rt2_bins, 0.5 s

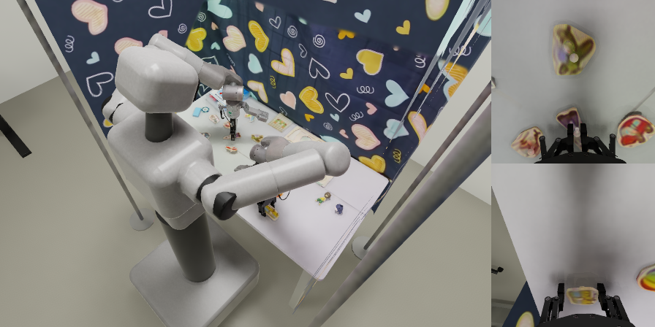R 251 -196 20, -13 -26 -96, 99 2 -14, 46. L 433 176 19, 2 2 -100, -78 -63 -3, 10. Camera -247 -557 1118, 43 42 -80, 70 -72 0

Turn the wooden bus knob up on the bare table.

0 128 128 128 127 127 128 255 128 128 128 128 128 128 175
